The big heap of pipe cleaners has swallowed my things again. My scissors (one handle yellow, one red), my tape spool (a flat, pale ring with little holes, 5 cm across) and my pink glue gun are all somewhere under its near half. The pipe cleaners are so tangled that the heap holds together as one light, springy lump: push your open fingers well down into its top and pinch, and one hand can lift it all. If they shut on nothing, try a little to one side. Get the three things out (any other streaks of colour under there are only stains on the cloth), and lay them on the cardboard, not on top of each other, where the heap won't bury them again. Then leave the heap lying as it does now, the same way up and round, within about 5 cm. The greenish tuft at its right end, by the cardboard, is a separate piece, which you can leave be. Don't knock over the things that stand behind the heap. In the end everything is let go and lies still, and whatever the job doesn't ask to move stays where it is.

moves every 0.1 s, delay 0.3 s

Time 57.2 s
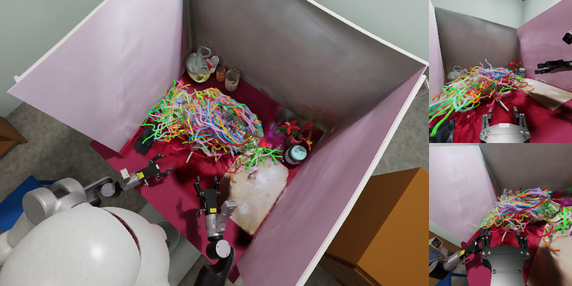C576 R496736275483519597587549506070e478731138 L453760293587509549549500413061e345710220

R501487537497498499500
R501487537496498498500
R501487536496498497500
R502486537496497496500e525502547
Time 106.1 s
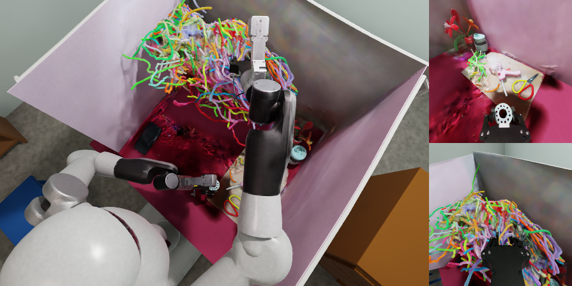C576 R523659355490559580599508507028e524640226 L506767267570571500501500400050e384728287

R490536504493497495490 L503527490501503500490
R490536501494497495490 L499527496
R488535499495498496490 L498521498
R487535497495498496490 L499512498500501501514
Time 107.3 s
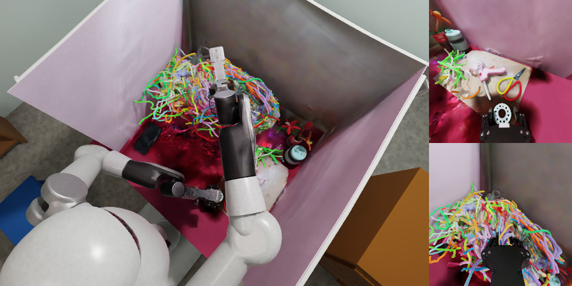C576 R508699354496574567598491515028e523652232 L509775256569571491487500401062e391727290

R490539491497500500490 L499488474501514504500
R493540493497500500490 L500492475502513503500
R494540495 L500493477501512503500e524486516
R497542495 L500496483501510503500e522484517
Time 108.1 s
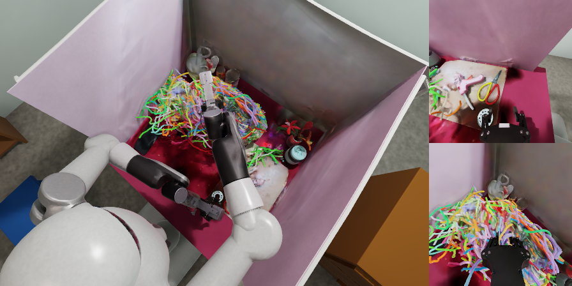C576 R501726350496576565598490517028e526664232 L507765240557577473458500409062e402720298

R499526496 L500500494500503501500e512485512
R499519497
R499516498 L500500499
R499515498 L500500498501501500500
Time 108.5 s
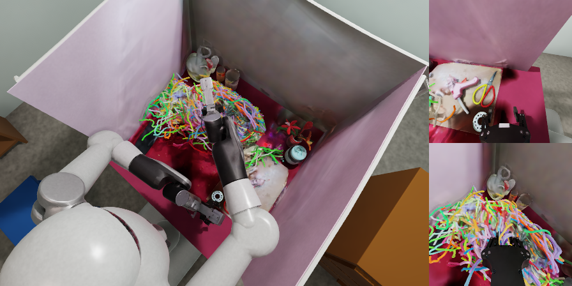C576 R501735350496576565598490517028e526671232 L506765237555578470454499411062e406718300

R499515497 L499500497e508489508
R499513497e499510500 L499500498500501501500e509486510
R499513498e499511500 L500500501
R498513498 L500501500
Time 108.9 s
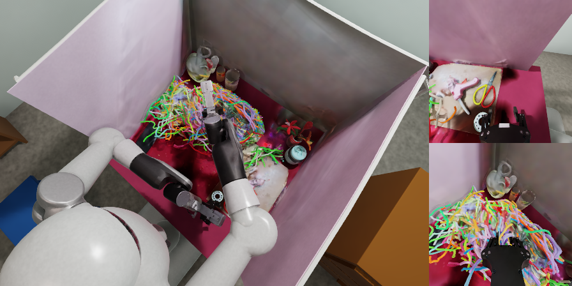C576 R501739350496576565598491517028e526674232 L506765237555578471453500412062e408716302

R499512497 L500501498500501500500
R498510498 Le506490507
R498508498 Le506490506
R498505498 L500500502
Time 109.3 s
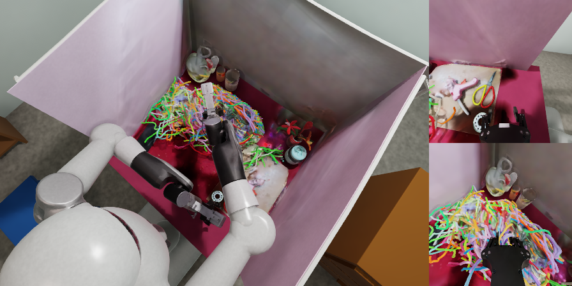C576 R501743350496576565598490517028e525677232 L506764236554579470452500412062e410712304

R499504498
R499504497
R499504498
R499502499
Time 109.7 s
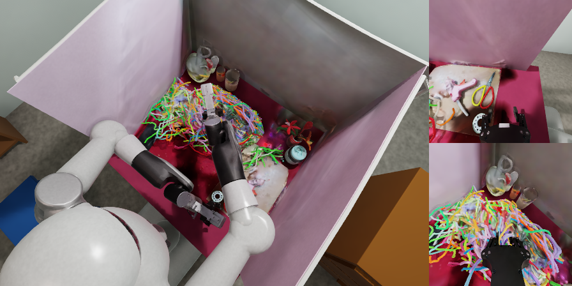C576 R501744350496576565598491517028e525677232 L506764236554579470451500413062e411710306

hold
hold
R500501499500499500522
R500500500500499500522
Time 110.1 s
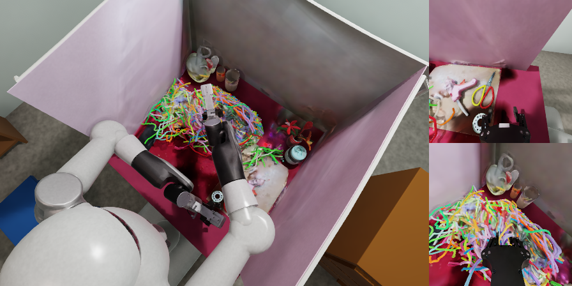C576 R501745349496577564598491517028e525677232 L506764236554579470451500413062e411710306

R501500500500500499518
R500501499499500500505
R499502499
hold
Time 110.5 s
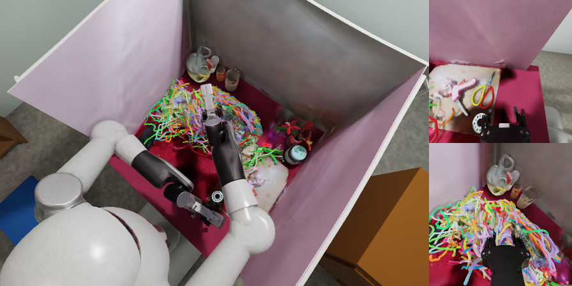C576 R501745349496576564598491518045e525677232 L506764236554579470451500413062e411710306

hold
R500490499
R500479499
R501463502
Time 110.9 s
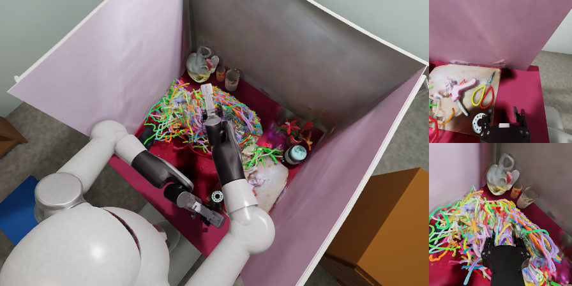C576 R501745349495577564598491518048e525676232 L506764236554579470451500413062e411710306

R502453502
R501448502
R501448502e503484498
R501454502e501486499
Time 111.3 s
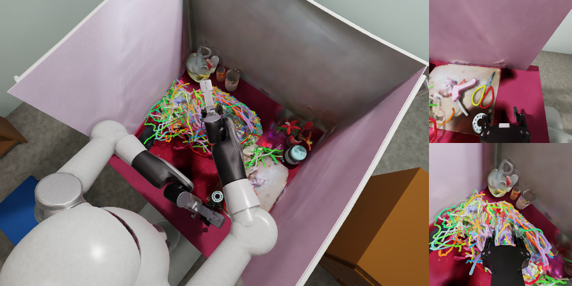C576 R500735349495578563598491518048e526672232 L506764236554579470451500413062e411710306

R500460502
R502476501
R501490501
hold
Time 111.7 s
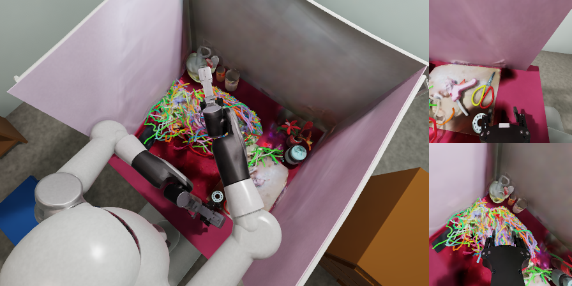C576 R500717349495577563598491518048e526666231 L506764236554579470451500413062e411710306

hold
hold
hold
hold
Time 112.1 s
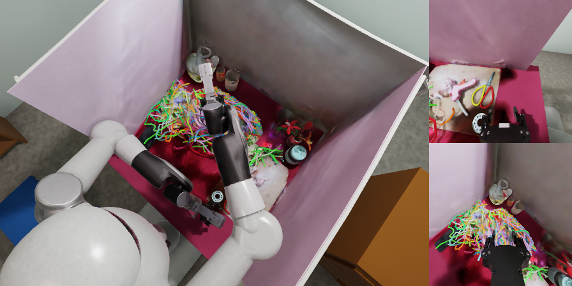C576 R501713349496577564598491518048e526663231 L506764236554579470451500413062e411710306

hold
hold
hold
hold
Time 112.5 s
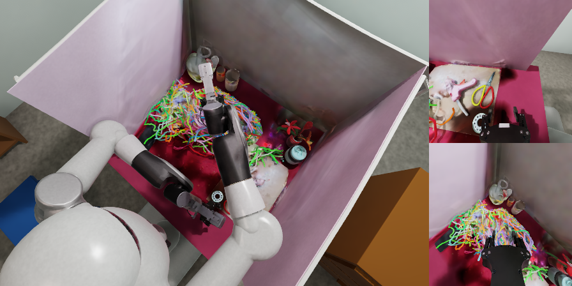C576 R501712349495577564598491518048e526663231 L506764236554579470451500413062e411710306

hold
hold
hold
hold
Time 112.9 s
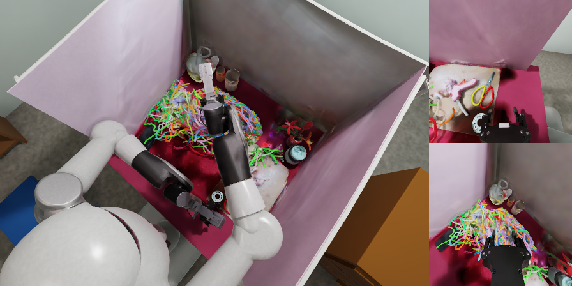C576 R501712349495577564598491518048e526663231 L506764236554579470451500413062e411710306

done
